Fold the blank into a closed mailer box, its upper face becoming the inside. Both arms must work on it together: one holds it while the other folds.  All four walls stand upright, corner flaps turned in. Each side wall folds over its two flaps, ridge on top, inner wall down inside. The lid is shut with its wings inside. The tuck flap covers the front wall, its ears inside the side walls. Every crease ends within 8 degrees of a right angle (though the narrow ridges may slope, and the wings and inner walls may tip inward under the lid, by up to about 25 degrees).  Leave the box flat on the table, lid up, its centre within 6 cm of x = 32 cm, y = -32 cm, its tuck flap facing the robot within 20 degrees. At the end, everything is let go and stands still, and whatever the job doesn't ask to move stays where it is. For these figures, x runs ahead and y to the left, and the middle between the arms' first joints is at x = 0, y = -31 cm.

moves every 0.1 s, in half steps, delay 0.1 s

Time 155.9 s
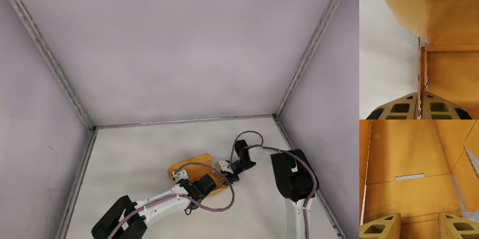C548 R538719352425563483478500597032 L494706332473584548593510535001

R509526490499496488500 L506494500490498536500
R509526490499496488500 L504496500494498528500
R511526491499496488500 L504496500497498516500
R511526491499496488500 L504496498502498506500
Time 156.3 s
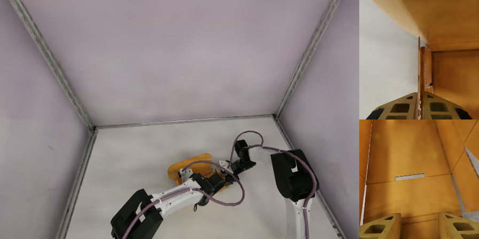C548 R538719352425563483478500597032 L495706333460581543590527534001

R509526490499496488500 L504496500
R509526490499496488500 L506496500
R508524492499496488500 L506496500
R511526491499496488500 L506496500
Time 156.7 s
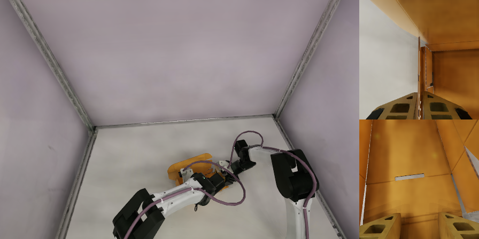C548 R538719352425563483478500597032 L495706333459580543590528533001

R511526491499496488500 L506496500
R509526490499496488500 L506496500
R509526490499496488500 L506496500
R511526491499496488500 L504496500
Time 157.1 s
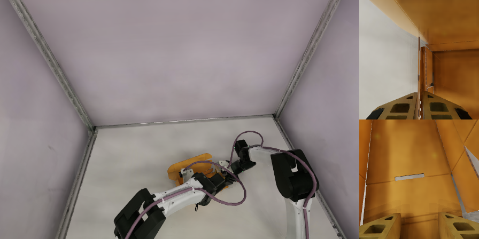C548 R538719352425563483478500597032 L495706333458580543589529534001

R510526493499498488500 L504496502
R510526493499498488500 L504496502
R510526493499496488500 L504496504
R511526491499496488500 L504496504
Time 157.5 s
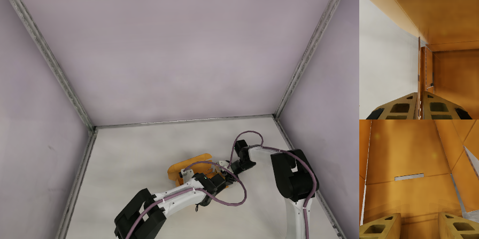C548 R538719352424563483478500597032 L495706333457580543589529534001

R510526493499496488500 L504496504
R510526493499498488500 L504498504
R510526493499498488500 L504498504
R511526491499498488500 L504498502
R510526493499496488500 L502498502
R510526493499496488500 L502498502502500498514
R510524493499496488500 L502498502502500498514
R510526493499498488500 L500500500500500500511
R510526493499498488500 L482504491492500506500
R510526493499498488500 L477506487489500509500
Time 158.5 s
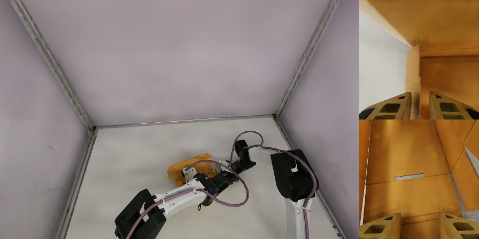C548 R538719352424563483478500597032 L499705335461579548591522536014

R510526493499496488500 L477506485489500509500
R511526491499496488500 L492502494494502494516
R510526493499496488500 L510498503501504478516
R510524493499498488500 L522496507508506464509
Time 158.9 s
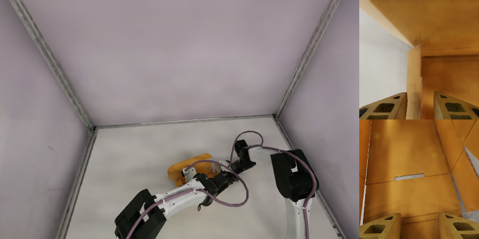C548 R538719352424563483478500597032 L498705334461579547590523536025

R510526493499498488500 L535484516513506453500
R511526491499496488500 L541478522517504447500
R511526491499496488500 L545482524519502443500
R511526491499496488500 L543496518512504457500
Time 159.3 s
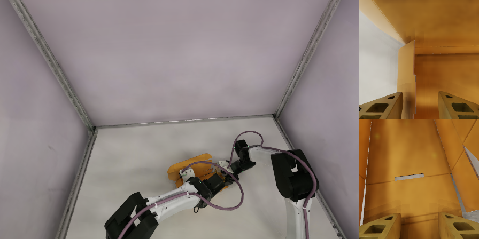C548 R538719352424563483478500597032 L501705335475582552593506536029

R511526491499498488500 L543504518508504468500
R510526493499498488500 L541506518505504478500
R510526493499496488500 L533512514503504484500
R511526491499496488500 L526516509501504488500
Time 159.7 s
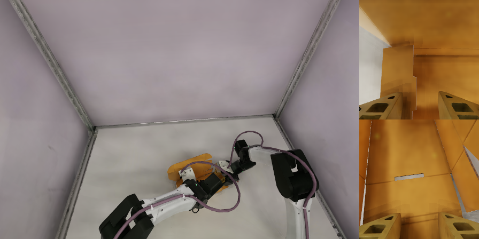C548 R538719352424563483478500597032 L504706337484582556593494536029

R510526493499496488500 L522522507499504490500
R511526491499498488500 L520528505498504492500
R510526493499498488500 L518530503496504494500
R510526493499496488500 L514532501496504494500
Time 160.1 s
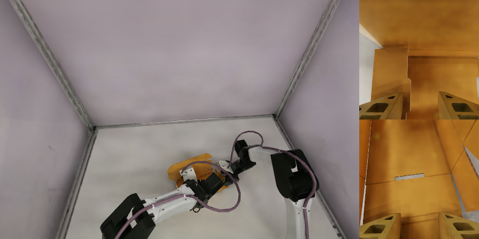C548 R538719352424563483478500597032 L506707338486581557593492535029

R510524493499496488500 L510532499496504496500
R510524493499496488500 L510526499496504494500
R510526493499498488500 L508522498496504496500
R510526493499498488500 L508520498496504496500
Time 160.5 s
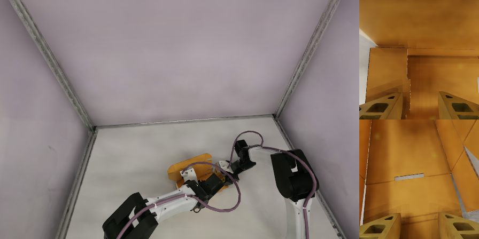C548 R538719352424563483478500597032 L506708338486581557593491535029

R510526493499498488500 L508520496496504496500
R511526491499496488500 L508520496496504496500
R510526493499496488500 L506520498496504496500
R511526491499496488500 L506518498
R511526491499498488500 L506512498
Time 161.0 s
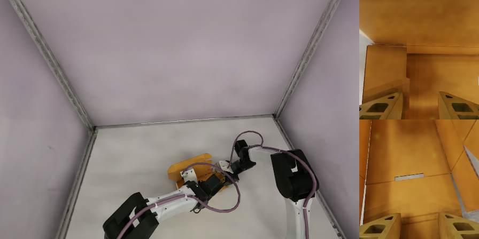C548 R538719352424563483478500597032 L507710338487582556593491535030

R510526493499498488500 L504504500
R511526491499496488500
R511526491499496488500
R510526493499496488500
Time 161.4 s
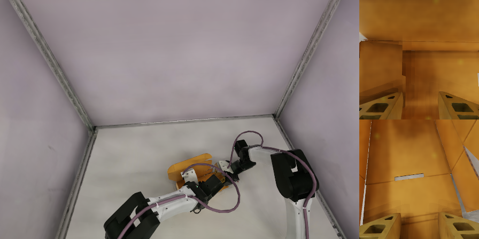C548 R538719352424563483478500597032 L508711338489582556594490534030

R511526491499498488500
R510524493499498488500
R510526493499496488500
R510526493499496488500
R510524493499496488500
R510526493499498488500
R510524493499498488500
R511526491499498488500 L501480510502498492521
R510526493499496488500 L505464520505498486521
R511526491499496488500 L483462511507498478521
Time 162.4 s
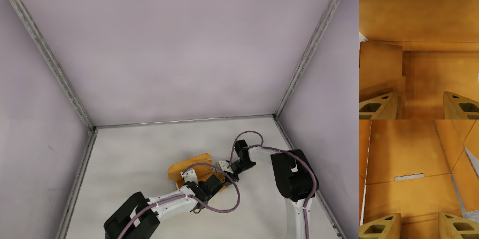C548 R538719352424563483478500597032 L507711338489583555593490534044

R510526493499496488500 L466458498511500475510
R510526493499498488500 L453456485514502471506
R510526493499498488500 L457456488516502469500
R510526493499498488500 L476466497511502475500
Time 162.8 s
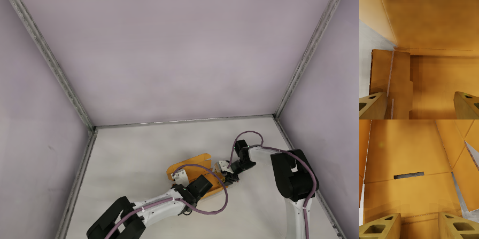C548 R538719352424563483478500597032 L500710337493582557592483535059

R510526493499496488500 L496476504513502475500
R510524493499496488500 L508484506515504473500
R510524493499498488500 L510494507513504477500
R510524493499498488500 L513492513511504479500
